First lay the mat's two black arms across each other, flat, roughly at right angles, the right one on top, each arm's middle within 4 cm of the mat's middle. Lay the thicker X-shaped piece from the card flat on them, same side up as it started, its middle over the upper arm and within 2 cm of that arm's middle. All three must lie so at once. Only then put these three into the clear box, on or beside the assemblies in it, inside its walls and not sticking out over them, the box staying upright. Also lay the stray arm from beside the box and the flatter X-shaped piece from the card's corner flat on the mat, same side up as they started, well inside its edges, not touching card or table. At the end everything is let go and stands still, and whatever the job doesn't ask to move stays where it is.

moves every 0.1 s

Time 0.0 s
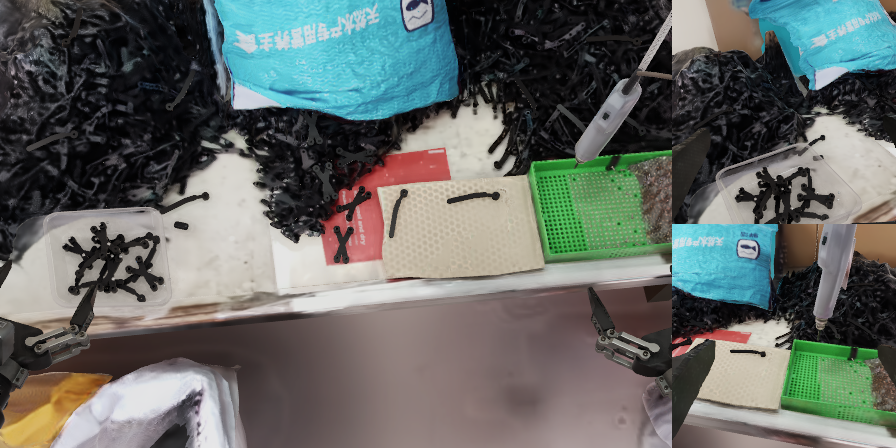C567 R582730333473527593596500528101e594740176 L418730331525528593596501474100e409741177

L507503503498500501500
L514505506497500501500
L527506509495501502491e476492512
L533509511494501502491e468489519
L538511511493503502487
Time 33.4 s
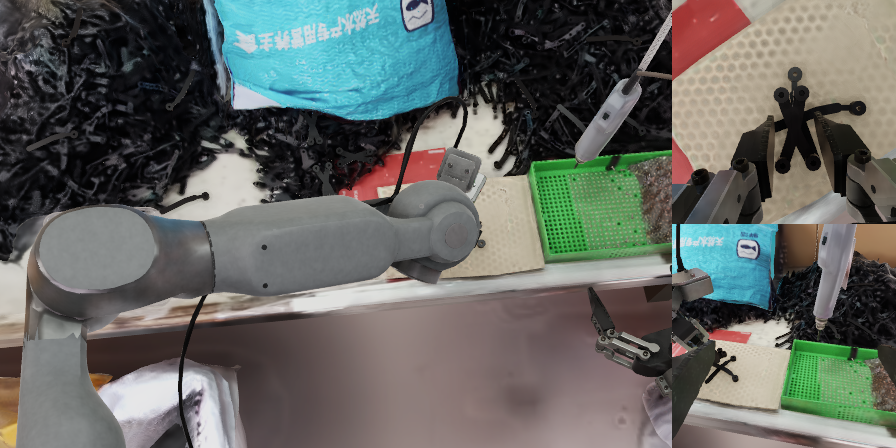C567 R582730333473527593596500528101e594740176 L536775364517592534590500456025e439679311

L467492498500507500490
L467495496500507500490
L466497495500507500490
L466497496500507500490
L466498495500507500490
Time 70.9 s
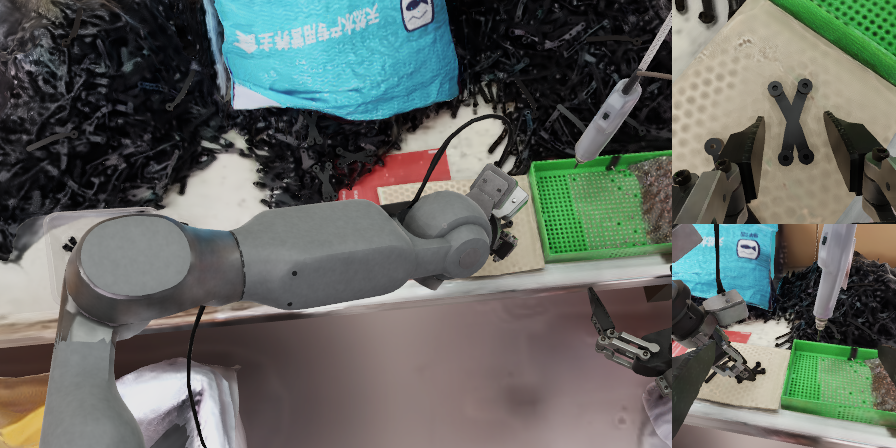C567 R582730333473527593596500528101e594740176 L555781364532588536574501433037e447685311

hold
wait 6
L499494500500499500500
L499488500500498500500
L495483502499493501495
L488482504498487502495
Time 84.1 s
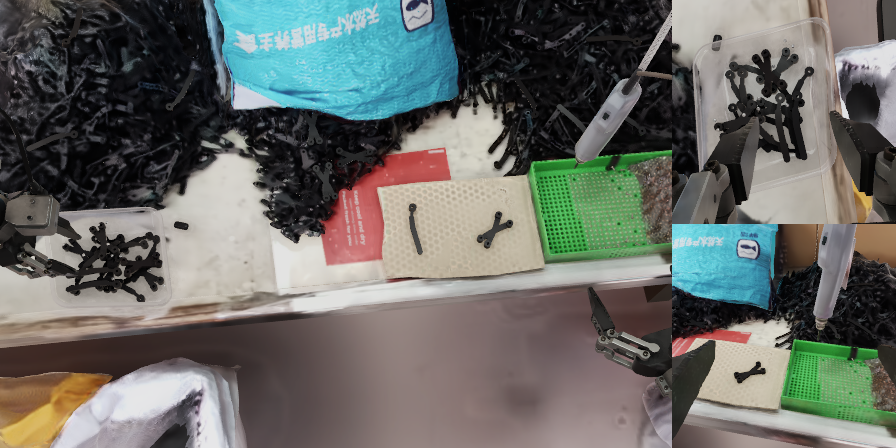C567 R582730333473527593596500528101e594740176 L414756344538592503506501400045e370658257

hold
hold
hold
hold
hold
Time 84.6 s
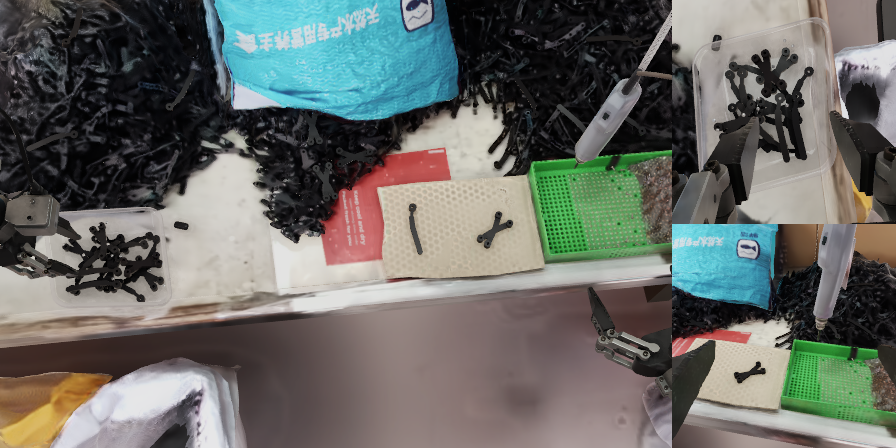C567 R582730333473527593596500528101e594740176 L414756344538592503506501400045e370658257

done
